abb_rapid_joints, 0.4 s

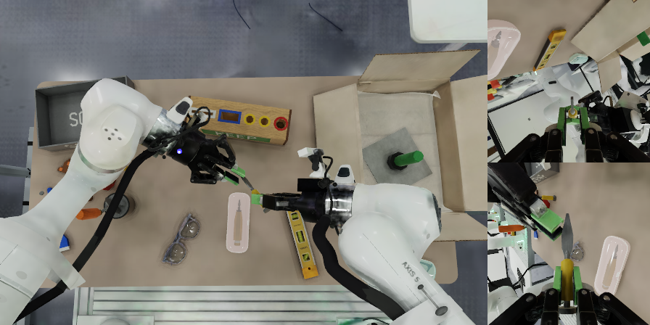R joints 48 -9 -20 -135 72 136 -24, 446 -27 189, 8 83 -55, 6 -56 -83, 16. L joints 3 22 -22 -101 -57 97 -26, 497 24 183, -44 -80 -42, 65 -60 46, 20. Camera 445 -2 904, 11 1 -99, 1 -100 -1
T_ROB_R: MoveAbsJ [48.2,-9.2,-19.6,-135.1,72.5,135.6,-23.8], vmax, fine, tool0;
T_ROB_R: g_MoveTo 15.8;
T_ROB_L: MoveAbsJ [2.8,21.5,-21.8,-101.3,-56.6,97.3,-25.6], vmax, fine, tool0;
T_ROB_L: g_MoveTo 19.7;

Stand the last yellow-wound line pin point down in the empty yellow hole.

T_ROB_R: g_MoveTo 0.4;
T_ROB_L: MoveAbsJ [3.5,22.0,-21.1,-99.5,-55.6,95.3,-26.3], vmax, fine, tool0;
T_ROB_L: g_MoveTo 19.5;
